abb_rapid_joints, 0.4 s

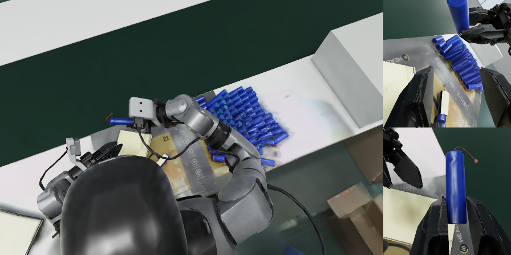R joints -40 -25 21 -11 12 42 47, 317 18 146, 32 83 -46, 95 -30 10, 18. L joints -19 17 22 -13 -18 75 -68, 273 75 125, 41 -90 -14, -55 -36 75, 46. Camera 8 -55 764, 35 -12 -93, -36 -93 -2
T_ROB_R: MoveAbsJ [-39.8,-25.1,20.8,-11.1,12.3,41.7,46.5], vmax, fine, tool0;
T_ROB_R: g_MoveTo 18.1;
T_ROB_L: MoveAbsJ [-19.3,16.8,21.6,-13.2,-18.0,74.6,-68.0], vmax, fine, tool0;
T_ROB_L: g_MoveTo 46.1;

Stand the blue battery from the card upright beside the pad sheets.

T_ROB_R: MoveAbsJ [-40.8,-22.4,23.0,-11.3,11.1,43.4,44.0], vmax, fine, tool0;
T_ROB_R: g_MoveTo 0.0;
T_ROB_L: MoveAbsJ [-24.1,17.8,27.1,-3.8,-20.6,77.4,-70.9], vmax, fine, tool0;
T_ROB_L: g_MoveTo 47.7;
